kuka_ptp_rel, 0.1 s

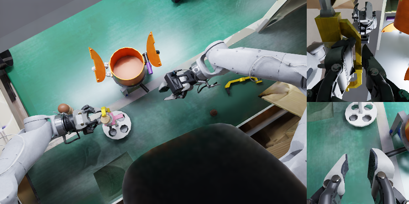R joints 1 -36 -28 -91 -37 -46 -13, 363 -92 164, -10 87 -49, 99 7 -9, 31. L joints 10 -50 38 -62 -120 35 -75, 379 132 172, -11 -99 -10, 99 -11 2, 8. Camera 192 19 1037, 18 -7 -98, -37 -93 0

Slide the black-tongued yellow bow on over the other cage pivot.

R: PTP_REL {A1 0.98, A2 0.95, A3 -0.55, A4 0.20, A5 -1.30, A6 -0.70, A7 1.63}
R: GRIP(31.7)
L: GRIP(0.0)
